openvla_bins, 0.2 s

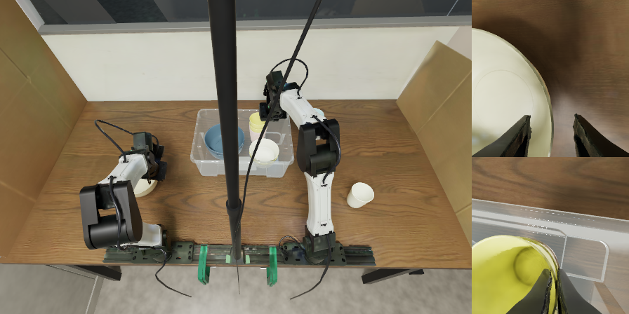R 130 -161 1007, -14 18 97, 99 -4 15, 6. L -307 65 935, -12 23 97, 99 12 9, 36. Camera 882, -2 -56 -83

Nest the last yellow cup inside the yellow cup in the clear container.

128 129 132 129 128 128 0 128 129 130 128 128 128 98
